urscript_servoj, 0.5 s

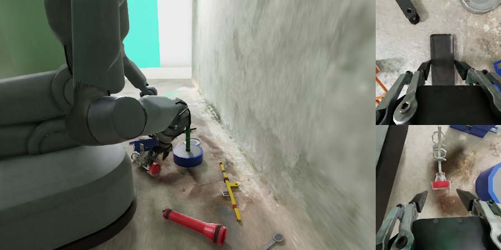R joints -72 66 -6 100 -45 -14 -67, 185 -15 78, -10 42 -90, 97 25 0, 73. L joints 18 -36 71 -65 -67 15 9, 422 369 16, 28 -18 -94, -55 -84 0, 57. Camera -104 -749 558, 49 79 -36, 85 -52 0
servoj([-1.2580, 1.1493, -0.1095, 1.7402, -0.7923, -0.2509, -1.1767]) # right
rq_move(70) # right
servoj([0.3116, -0.6269, 1.2323, -1.1370, -1.1648, 0.2640, 0.1523]) # left
rq_move(111) # left

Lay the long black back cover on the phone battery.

rq_move(68) # right
servoj([0.3392, -0.4846, 1.2090, -1.4466, -1.2697, 0.3126, -0.0771]) # left
rq_move(213) # left
